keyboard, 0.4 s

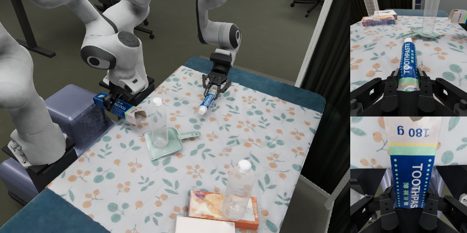R -234 715 869, -28 94 19, -56 -1 -83, 51. L 154 758 988, -36 45 -81, -91 0 41, 32. Camera 806, 0 67 74, 100 0 0

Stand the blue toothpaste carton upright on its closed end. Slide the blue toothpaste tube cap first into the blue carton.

R> d4 r2 s1 q7 x1 L> d14 r5 w23 e1 x17
